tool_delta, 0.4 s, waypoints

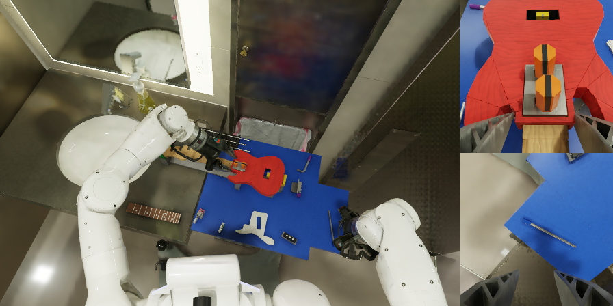R 365 881 171, 12 99 13, -50 -5 86, 26. L 18 997 450, 68 71 -19, -28 0 -96, 51. Camera 1083, 1 90 44, 100 -1 0

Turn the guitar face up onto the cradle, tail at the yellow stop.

R500500500500500500501 L499501502500499500497
